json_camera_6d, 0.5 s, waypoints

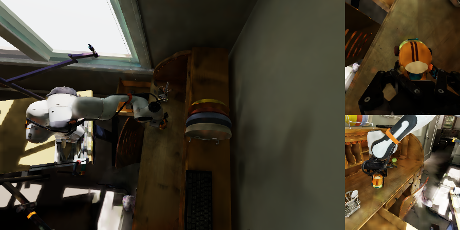R -95 50 1219, 1 28 96, 88 -46 13, 71. Camera 1270, 0 -28 -96
{"arm": {"position": [-0.095, 0.050, 1.219], "rotation": [-0.481, -0.840, 0.252, 0.877, -0.463, 0.131], "gripper": 0.071}}

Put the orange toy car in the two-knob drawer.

{"arm": {"position": [-0.268, -0.094, 1.224], "rotation": [-0.908, -0.403, 0.116, 0.419, -0.871, 0.255], "gripper": 0.031}}
